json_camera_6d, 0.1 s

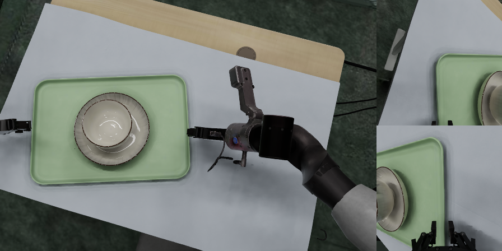R 21 18 1059, -56 -3 83, 82 13 56, 20. L -389 6 1059, 49 3 87, 87 -16 -48, 20. Camera 1076, 0 -26 -96
{"right": {"position": [0.021, 0.018, 1.059], "rotation": [0.118, -0.992, 0.050, 0.818, 0.126, 0.561], "gripper": 0.020}, "left": {"position": [-0.389, 0.006, 1.059], "rotation": [-0.126, -0.987, 0.103, 0.865, -0.160, -0.475], "gripper": 0.020}}

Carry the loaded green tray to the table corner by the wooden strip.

{"right": {"position": [0.019, 0.018, 1.061], "rotation": [0.118, -0.992, 0.051, 0.818, 0.126, 0.562], "gripper": 0.020}, "left": {"position": [-0.388, 0.006, 1.063], "rotation": [-0.125, -0.987, 0.102, 0.867, -0.158, -0.473], "gripper": 0.020}}
